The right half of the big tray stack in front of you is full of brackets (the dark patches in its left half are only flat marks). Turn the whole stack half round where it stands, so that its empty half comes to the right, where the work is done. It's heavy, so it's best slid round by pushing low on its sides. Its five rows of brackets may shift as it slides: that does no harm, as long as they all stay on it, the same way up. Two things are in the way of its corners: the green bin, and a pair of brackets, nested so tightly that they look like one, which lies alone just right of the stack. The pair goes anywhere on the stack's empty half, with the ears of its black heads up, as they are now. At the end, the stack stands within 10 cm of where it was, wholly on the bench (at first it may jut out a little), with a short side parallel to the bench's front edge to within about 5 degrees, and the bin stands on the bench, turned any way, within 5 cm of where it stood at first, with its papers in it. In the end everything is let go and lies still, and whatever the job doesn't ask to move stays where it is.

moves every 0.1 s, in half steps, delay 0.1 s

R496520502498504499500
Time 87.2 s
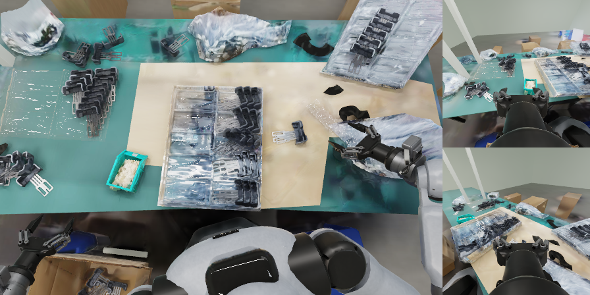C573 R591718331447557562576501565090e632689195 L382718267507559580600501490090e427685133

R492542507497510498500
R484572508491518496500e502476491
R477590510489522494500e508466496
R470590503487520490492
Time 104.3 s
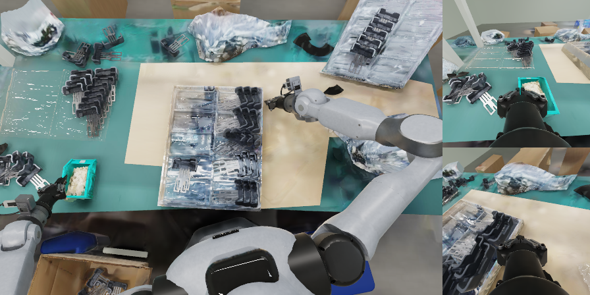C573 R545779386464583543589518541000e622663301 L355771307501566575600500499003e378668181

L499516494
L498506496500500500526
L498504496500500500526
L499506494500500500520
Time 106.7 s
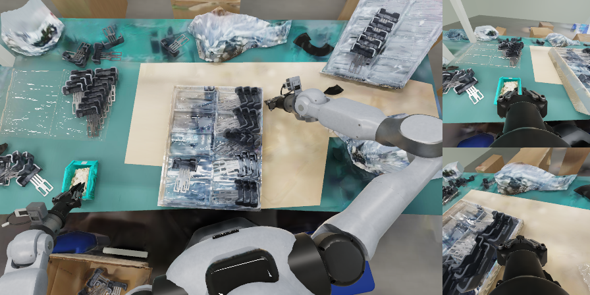C573 R545779386464583543589518541000e622663301 L379761298507570571599489501011e388674162

L629518495485508483492
L628524497482510484500
L627528499479512484500e458468568
L625534497475514483500e451462591
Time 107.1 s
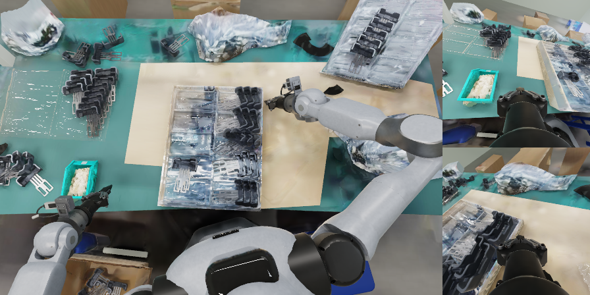C573 R545779386464583543589518541000e622663301 L407766297521577560597475498000e383671171

L620536494471516485500
L616538490468518486500
L596534493473516489500
L570532493479512494500
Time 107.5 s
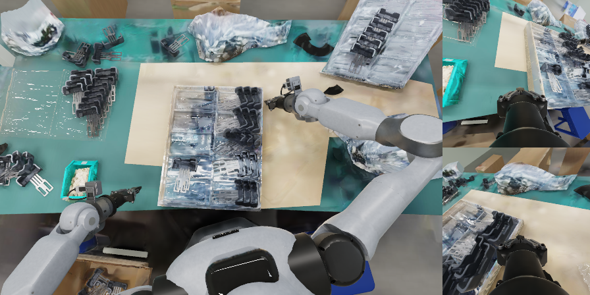C573 R545779386464583543589518541000e622663301 L428772296534584542593465495000e375665189

L548528494490506497500
L535526497
L519518495
L509506494
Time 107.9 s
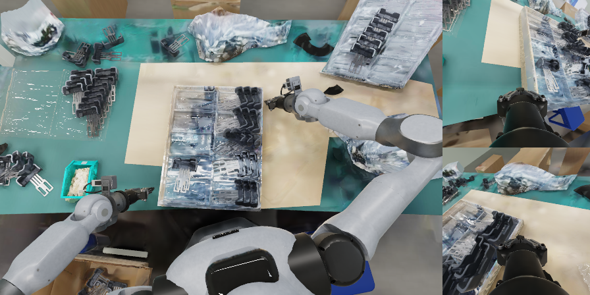C573 R545779386464583543589518541000e622663301 L437777295537586536592462494000e373663203

hold
hold
R494500501498502499500 L510500500498498499500
R488500499497506498500 L520500500
R478500499 L527500501500498497500
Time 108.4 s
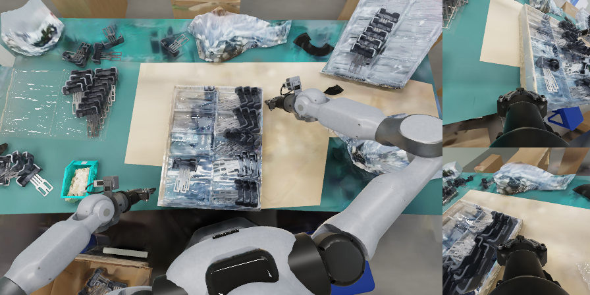C573 R544780387466584543591517538000e622663302 L440778295537586535592462495000e373662205

R474500498500502500500 L528500499500496497500
R479500504500500500500 L523500493496496499500
R478502506500494500500 L524498485494498501500
R470498513503490500500 L527496478492496501500
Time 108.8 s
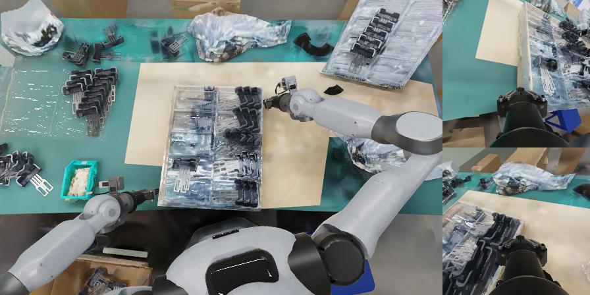C573 R542780387467584543591516538000e619663304 L443778295536587535593462499000e372662207

R462496516504486501500 L537496468489494502500
R456496522503484502500 L550494460484494501500
R449496524503482502500 L562494452481494498500
R446494524503480502500 L568494451482494497500
